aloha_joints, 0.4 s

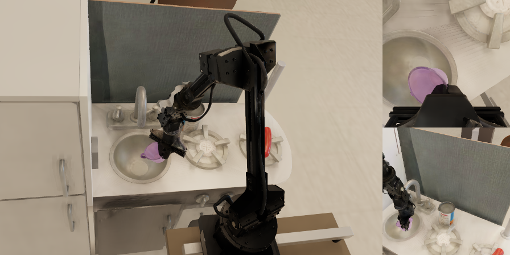R joints 20 32 36 4 23 55, 252 94 67, -1 0 -100, -62 -78 1, 4. Camera -196 252 768, 58 -26 -77, -17 -97 20
[0.356, 0.559, 0.621, 0.078, 0.408, 0.953, 0.08]

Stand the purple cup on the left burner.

[0.028, 0.505, 0.634, 0.477, 0.482, 0.057, 0.00]
